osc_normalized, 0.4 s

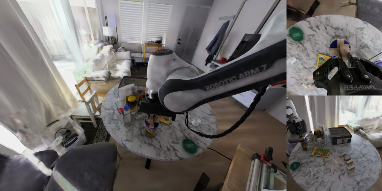R 576 186 178, 5 -7 -100, 74 67 -1, 24. Camera 351 457 577, 60 -53 -60, -63 -78 6

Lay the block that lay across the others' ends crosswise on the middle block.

[0.001, -0.003, 0.000, 0.000, 0.000, 0.000, 1.00]
